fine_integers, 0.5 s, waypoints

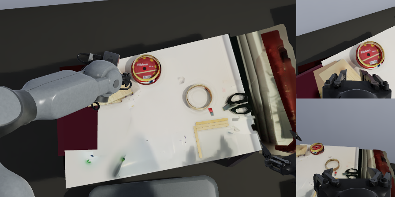R 302 -336 276, 81 20 -56, 25 -97 1, 89. L 583 76 123, 40 -14 -91, -33 -94 0, 35. Camera 118 33 1376, 29 -3 -96, -10 -99 0
30194,-33636,27564,-26588,-3507,-14207,8940,58346,7567,12299,29585,-5057,6558,3466

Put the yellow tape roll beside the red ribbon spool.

30194,-33636,27564,-26587,-3507,-14207,8940,63166,3584,7556,29541,-5258,6506,3366
